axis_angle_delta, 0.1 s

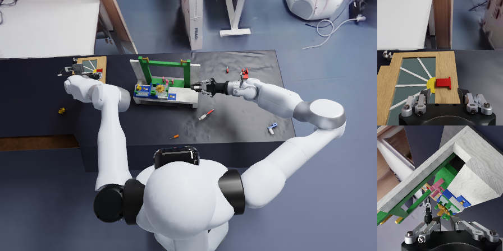R 532 -79 170, 30 89 -33, -73 0 -68, 19. L 744 458 56, 70 0 -71, -1 -100 -1, 51. Camera -28 -21 1167, 34 -2 -94, -9 -100 -1

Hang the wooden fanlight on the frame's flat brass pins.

right position: 0.0 0.0 0.0; gripper: 1.9
left position: 0.0 -0.1 -0.1; rotation: -0.10 0.65 -0.76 0.2; gripper: 5.2
